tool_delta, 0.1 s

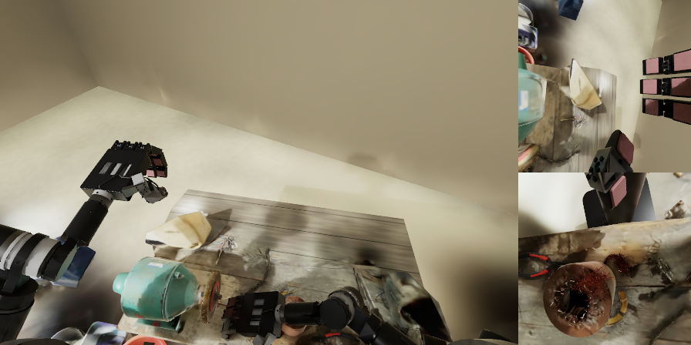R 24 907 162, -36 62 -69, -19 68 71, 117, tips -37 84 168, 69 209 226, 68 233 198, 68 255 167. L -296 545 493, 84 33 43, 51 -25 -82, 65, tips -26 -97 159, -18 -165 176, -26 -185 150, -24 -204 122. Base. Camera 985, 0 71 71, 100 0 0

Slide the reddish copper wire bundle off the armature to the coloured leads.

R500503496500499500500t500500500i500500500m501500500r500500500 L500500500500500500499t500500500i500500500m500500500r500500500 B500500500
